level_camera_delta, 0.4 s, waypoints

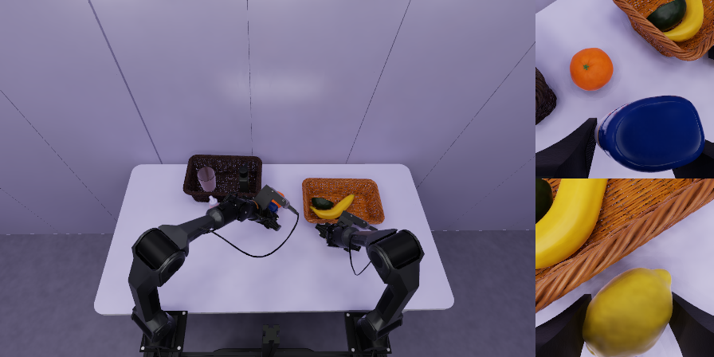R 279 1027 442, 23 89 40, 85 1 -52, 68. L 23 926 482, 38 84 39, 72 0 -70, 58. Camera 1057, 2 83 56, 100 -2 0

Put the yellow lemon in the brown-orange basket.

R505500498500502499458 L500480500502500499460
